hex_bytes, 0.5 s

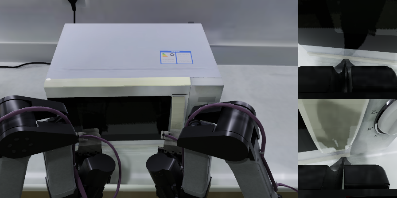R 102 698 522, 21 8 97, 97 -10 -20, 0. L -174 697 509, -22 12 97, 97 9 22, 0. Camera 714, 1 68 73, 100 -2 0

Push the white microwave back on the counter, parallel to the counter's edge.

8187CA8427F780D804FFF81E81689387E833786FFF
